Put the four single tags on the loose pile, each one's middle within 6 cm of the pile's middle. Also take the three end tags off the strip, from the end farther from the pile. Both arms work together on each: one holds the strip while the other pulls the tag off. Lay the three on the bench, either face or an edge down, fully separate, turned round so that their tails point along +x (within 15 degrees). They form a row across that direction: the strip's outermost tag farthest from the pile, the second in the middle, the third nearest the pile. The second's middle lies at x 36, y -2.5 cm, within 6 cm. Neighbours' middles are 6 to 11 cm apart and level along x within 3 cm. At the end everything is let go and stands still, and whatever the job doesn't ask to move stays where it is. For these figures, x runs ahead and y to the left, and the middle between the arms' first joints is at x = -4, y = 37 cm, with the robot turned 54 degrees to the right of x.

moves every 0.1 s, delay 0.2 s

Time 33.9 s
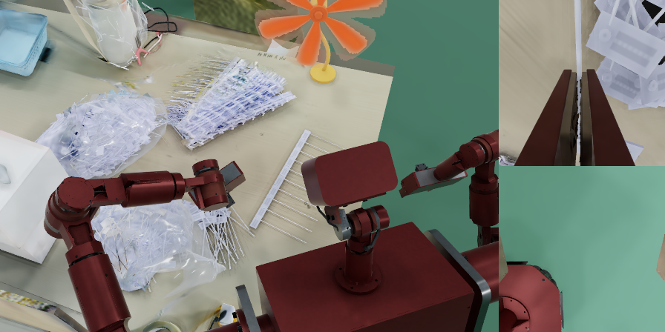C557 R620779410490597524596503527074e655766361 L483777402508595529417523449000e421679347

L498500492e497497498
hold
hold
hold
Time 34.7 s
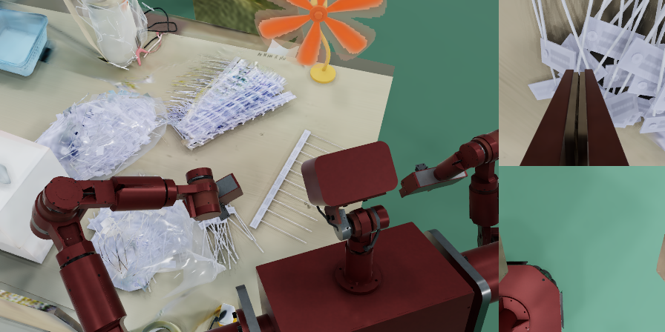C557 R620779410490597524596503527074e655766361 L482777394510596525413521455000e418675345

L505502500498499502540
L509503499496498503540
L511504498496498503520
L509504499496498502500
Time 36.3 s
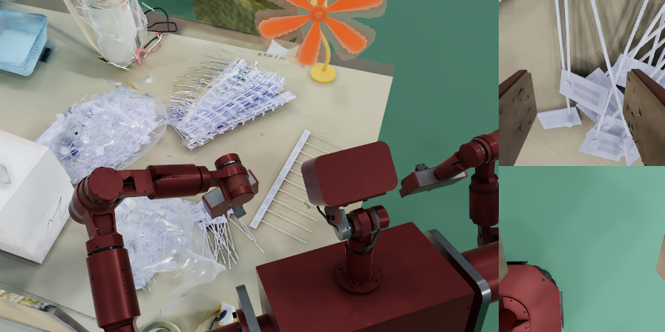C557 R620779410490597524596503527074e655766361 L490780394500599512416506447040e435677352

L503501500
L503501499499500501500
L502501499
L502501500499499501500
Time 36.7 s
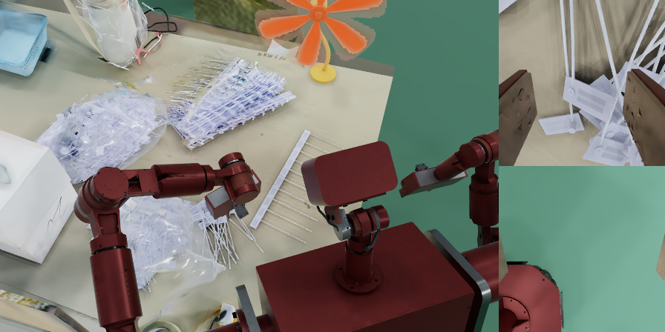C557 R620779410490597524596503527074e655766361 L491780394499599510416505446040e437677352

L502501500
L503501499499500501500
L503501499
L502501500499499500500
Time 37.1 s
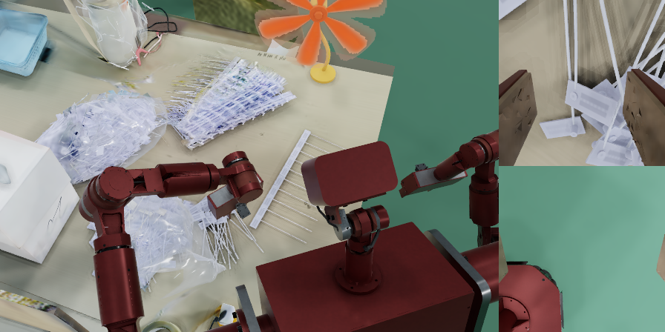C557 R620779410490597524596503527074e655766361 L492781394497600509417503445040e439678353

L502500500499499500500
L502501499499500501500
L502501499
hold
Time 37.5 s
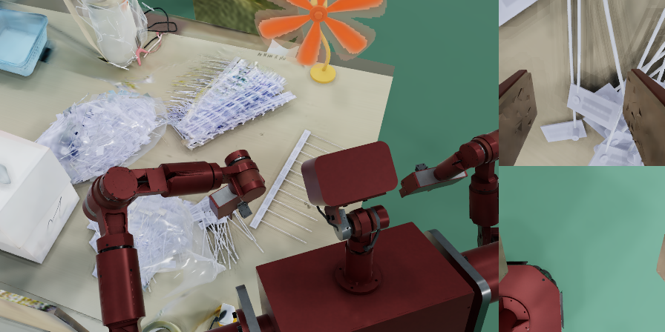C557 R620779410490597524596503527074e655766361 L493781394497600508417501444040e441678353

hold
hold
hold
L501506500498500499476
L502511500497500499476
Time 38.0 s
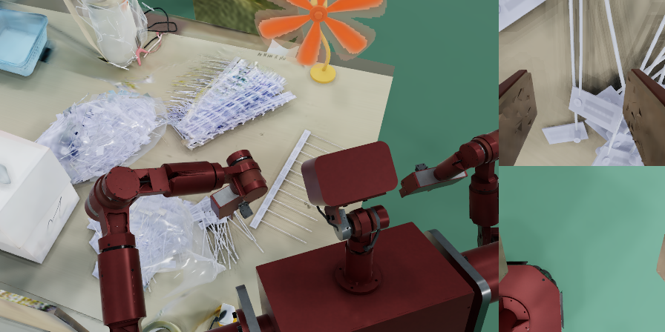C557 R620779410490597524596503527074e655766361 L493781393496600507417501444040e441679353

L502513499498499499492
L503513499498500498500
L502514500
L500515500
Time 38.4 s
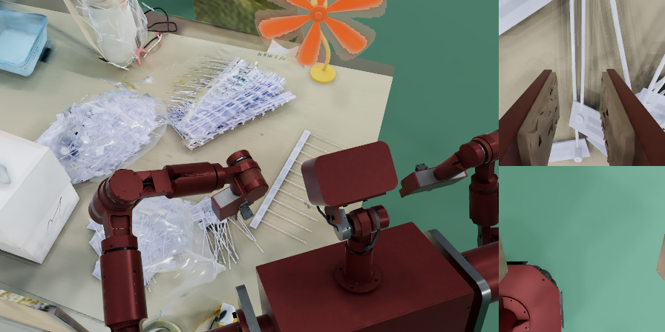C557 R620779410490597524596503527074e655766361 L494785393498600504417500444018e442682354

L500512500
L500507500500500500495
L500505500500500500495
L500503500500500500493
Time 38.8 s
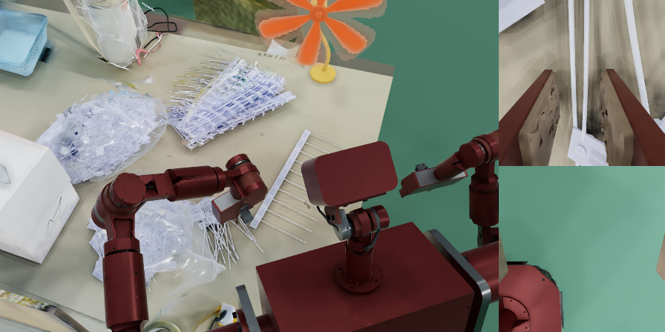C557 R620779410490597524596503527074e655766361 L494790393499600503417501444016e443686354

L500501500500500500494
L500501500500499500491
L500501500500500500492
hold
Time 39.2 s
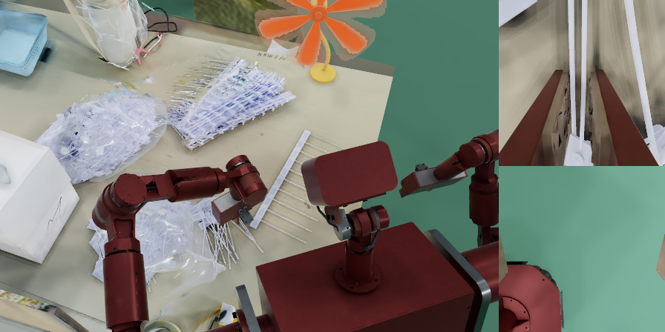C557 R620779410490597524596503527074e655766361 L494791393498600503417500444006e443687354

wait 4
L503495502
L505490503
L503483502
L501478501
